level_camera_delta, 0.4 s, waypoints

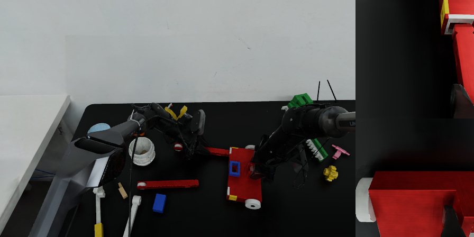R 201 585 329, -26 96 5, -20 0 -98, 36. L 68 611 423, 75 64 -15, -18 -1 -98, 18. Camera 635, -3 73 68, 100 4 0

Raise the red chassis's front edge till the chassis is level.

R495500500501498501464 L523498493502500500482
